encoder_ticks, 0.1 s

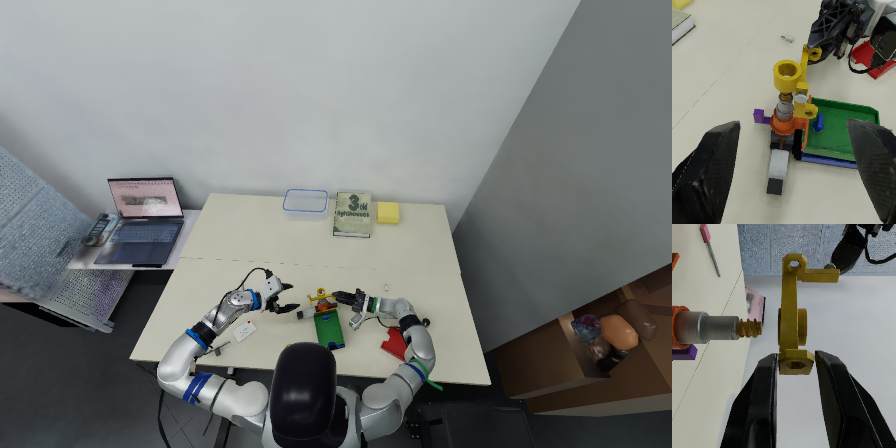R joints -59 -52 55 32 -47 -59 -35, 328 -34 163, 24 97 0, -3 1 100, 18. L joints -86 92 -74 -16 -84 21 -35, 300 92 218, 36 -79 -50, -91 -41 0, 59. Camera -48 -63 1021, 62 3 -79, 2 -100 -2
1377,1461,2671,2417,1509,1382,1655,18,1074,3099,1204,1866,1088,2282,1645,59

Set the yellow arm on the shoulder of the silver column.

1375,1465,2677,2430,1482,1379,1638,0,1074,3099,1204,1866,1088,2282,1645,60
